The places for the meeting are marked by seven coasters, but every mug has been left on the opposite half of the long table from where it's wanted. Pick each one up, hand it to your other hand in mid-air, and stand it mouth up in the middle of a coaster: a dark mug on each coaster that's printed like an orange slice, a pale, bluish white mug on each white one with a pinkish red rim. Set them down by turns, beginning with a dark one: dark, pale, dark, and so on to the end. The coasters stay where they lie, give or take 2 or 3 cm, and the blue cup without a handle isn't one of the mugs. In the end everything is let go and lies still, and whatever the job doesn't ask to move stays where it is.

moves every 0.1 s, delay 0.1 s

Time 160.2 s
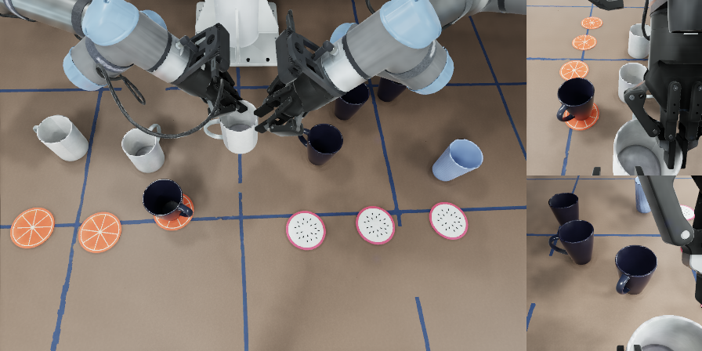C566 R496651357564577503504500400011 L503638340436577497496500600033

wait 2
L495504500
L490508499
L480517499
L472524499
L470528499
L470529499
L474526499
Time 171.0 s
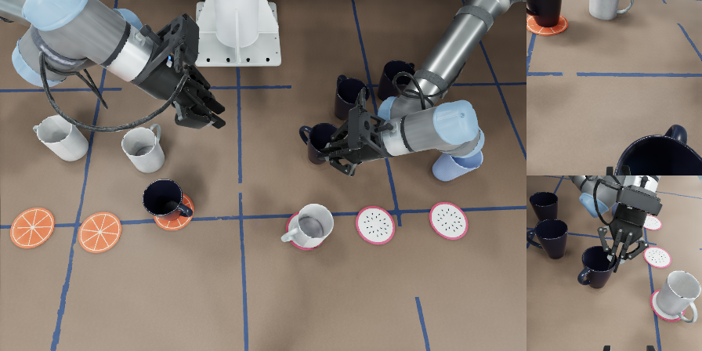C566 R485637341565576492505486401034 L542681345437576517510486598011

hold
hold
hold
L500493501
L500485501
L491472497500499499490
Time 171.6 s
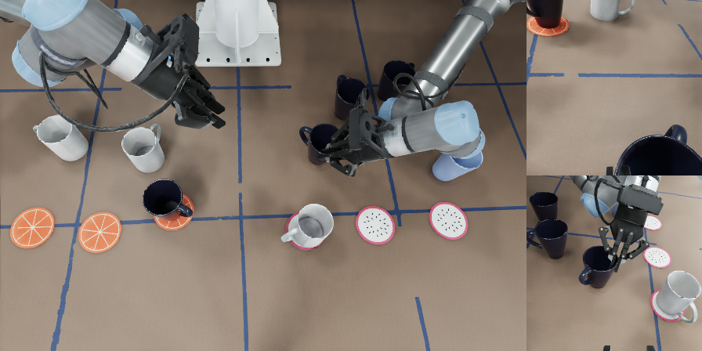C566 R485637341565576492505486401034 L542681344437575517510486599011

L484461493
L462454482500497499490
L443450473500495500490
L424450464500494500490
L412452459499493500490
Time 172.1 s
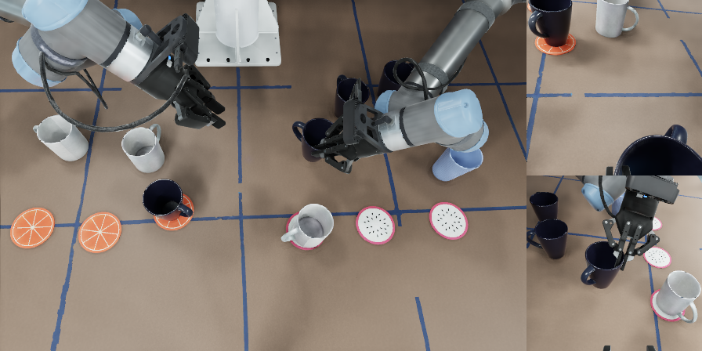C566 R485637341565576492505486401034 L535670341437576516507486599011

L406455456499492500490
L404458455500492500490
L410463460500493500490
L418467464500494500490
L434474472500495500490
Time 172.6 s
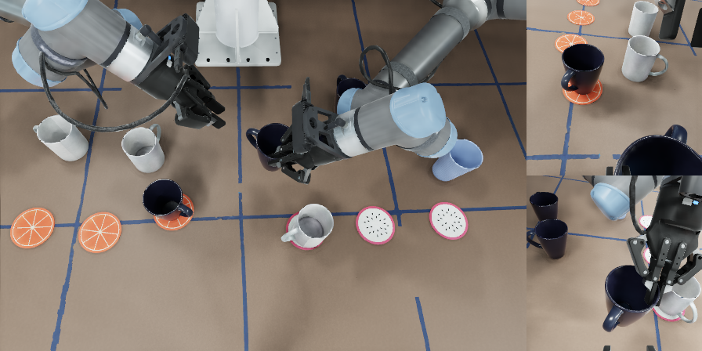C566 R485637341565576492505486401034 L508656328436576510500486599011

L449481479500496500490
L466488487
L479494493
L488497497
L494499500
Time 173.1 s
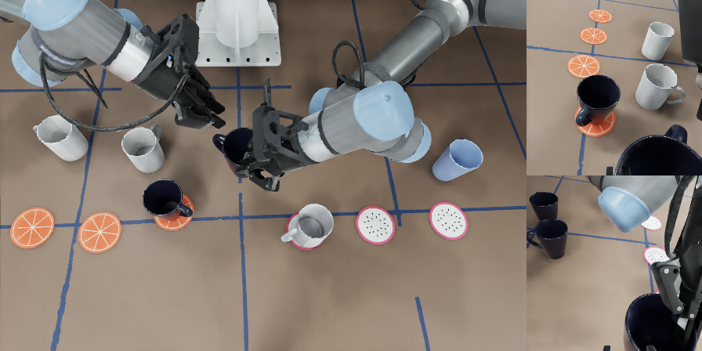C566 R485637341565576492505486401034 L494650321435576508496486599011

L496500501
L497501501
L498501501
L499501501
hold
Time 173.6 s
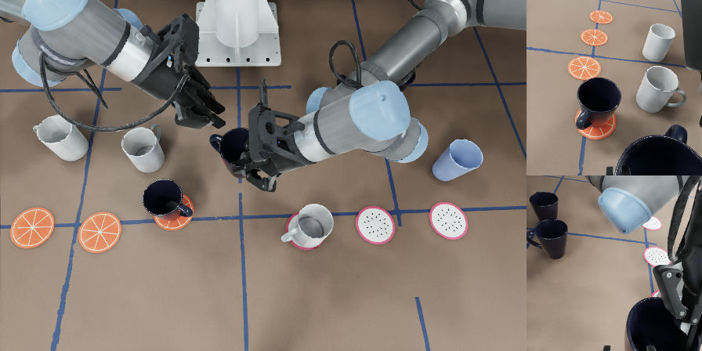C566 R485637341565576492505486401034 L492650321435576508496486599011

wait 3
R505504500
R509509499
R518518498
R525526498
R528529497
R528530497
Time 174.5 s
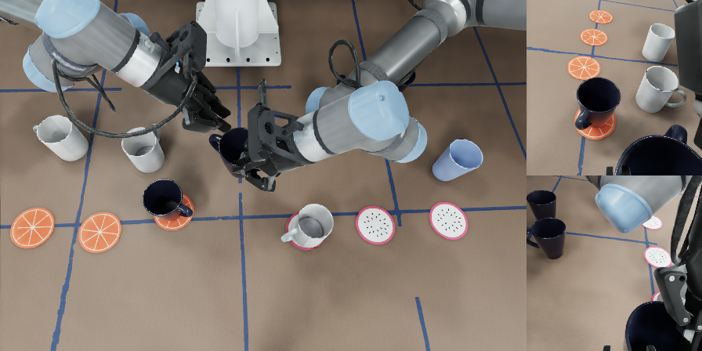C566 R489641340565576492505486401034 L492650321435576508496486599011

R525527498
R521523498
R517518499
R514514499
R509509500500500500466
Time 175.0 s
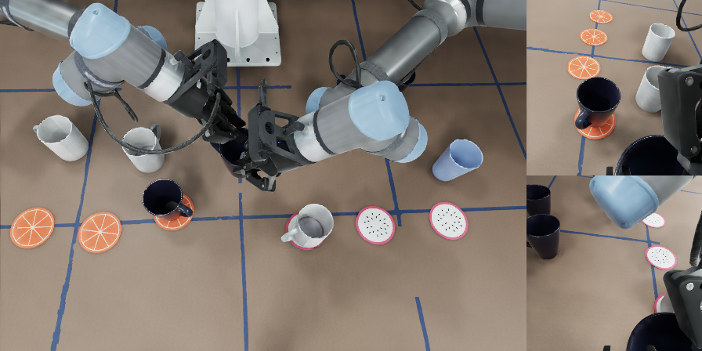C566 R496648339565576492505486401034 L492650321435576508496486599011

R506506500500500500466
R503503500500500500466
R502501501
R501501501500500500476
R501500502500500500489
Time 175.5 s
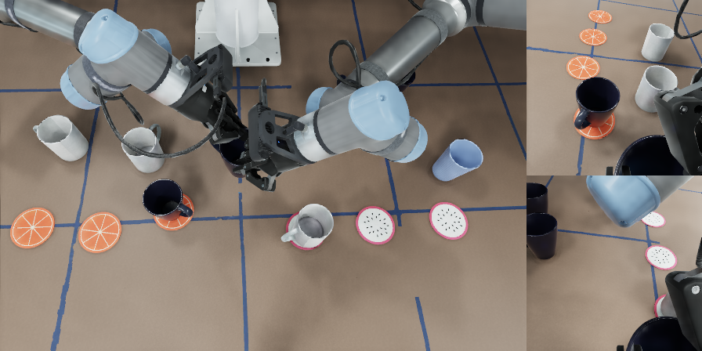C566 R497650339564576492505486401011 L492650321435576508496486599011

R501500502500500500489
R501500502500500500489
L500500499500500500523
L500499499500500500523
L500499499500500500523
L500499499500500500523
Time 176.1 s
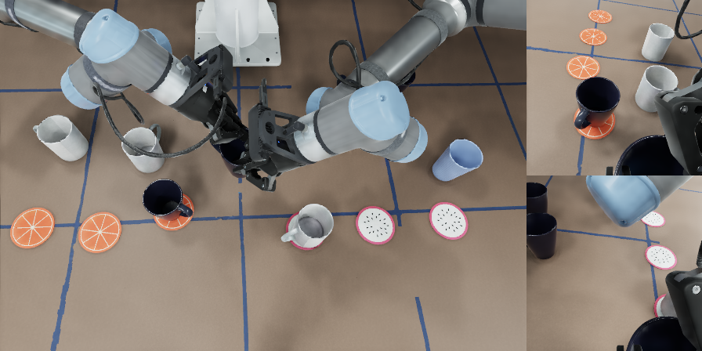C566 R498650339564576492504486401011 L493650321435576508496486599015

L503492499500500500513
L507486499
L515470499
L523458499
R492500496500502500490 L529460503495500499500
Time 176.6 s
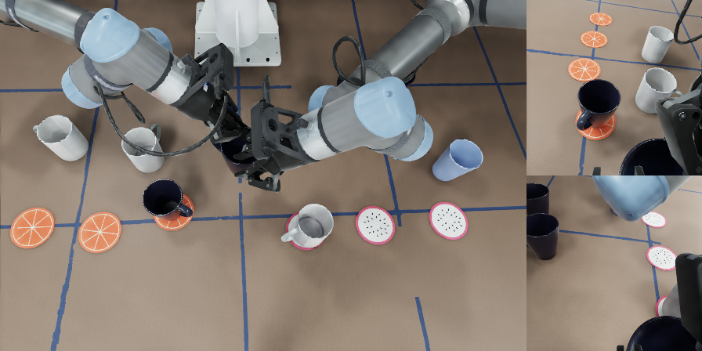C566 R498650340565576492505486401011 L494646321435576508496486599033

R485500493500505500490 L531465508491500499500
R468500485500511500490 L527479511488500499500
R452498477500516500490 L522491513487500499500
R433497468500523500490 L515498510490500499500
R418497461500528500490 L509502508493500500500
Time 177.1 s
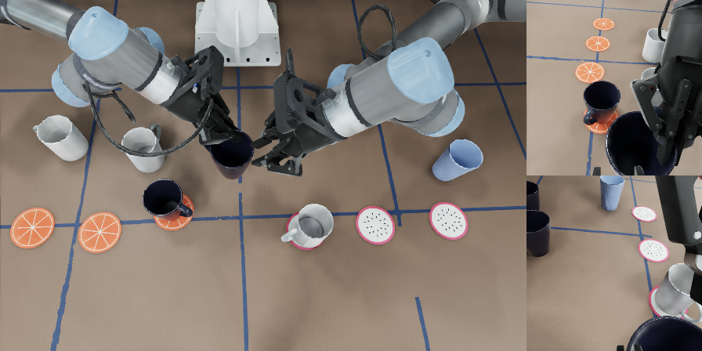C566 R492650337564576487497486401011 L502637322436577501496495600033

R408496457500532499490 L504503506496500500500
R402496455500534499490 L502503504
R398496454500535499490 L500502503
R397495453500535499490 L500502503
R396497453500535500490 L499502502
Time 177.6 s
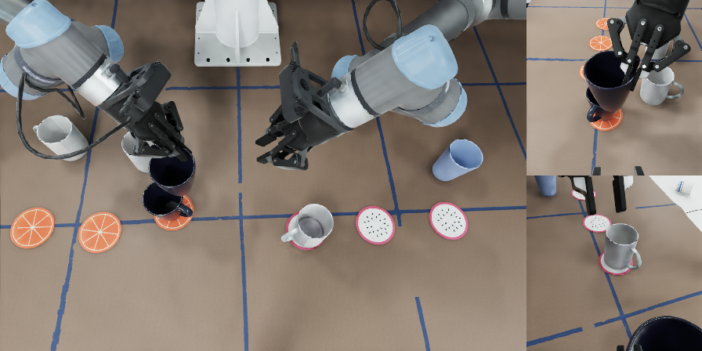C566 R465649325556576468466486407011 L504637323436576497496500600033

R395498453500535500490 L500501502
R399509455500534500490 L500501501
R402519457500533500490
R417538463499528500490
R430554469499524500490
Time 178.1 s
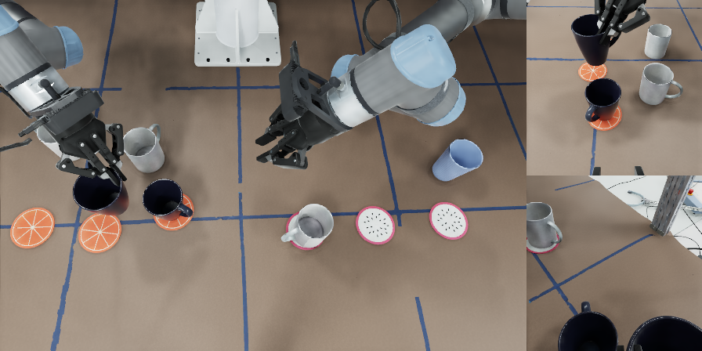C566 R435651311542576450435487425011 L504638324436576497496500600033

R449563478499517500490
R466567485500512500490
R480558492500507500490
R489548496500503500490
R495533498
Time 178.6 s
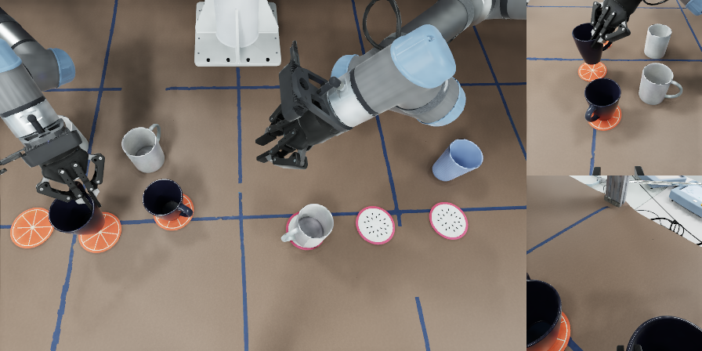C566 R420668305532576443423486438011 L504638324436577497496500600033

R498520499
R499511500
R500506500
R500503500
R500502500
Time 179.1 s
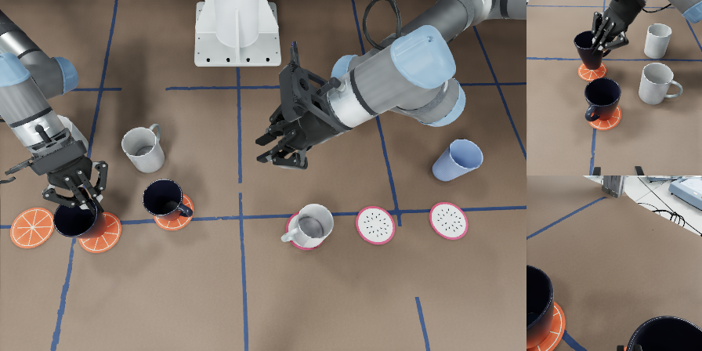C566 R419674305532576443423486438011 L504638324436577497496500600033

hold
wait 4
R500505499
R499509498
R499513498
R499515498
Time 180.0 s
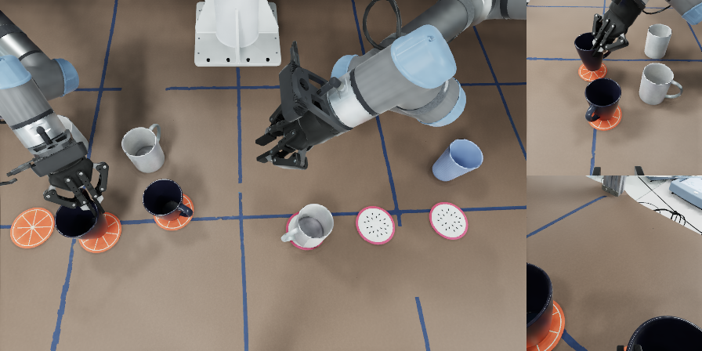C566 R419675304532576443423486438011 L504638324436577497496500600033

R499514498
R499512498
R500509499500501500523
R500506499500501500523
R500504499500500500523
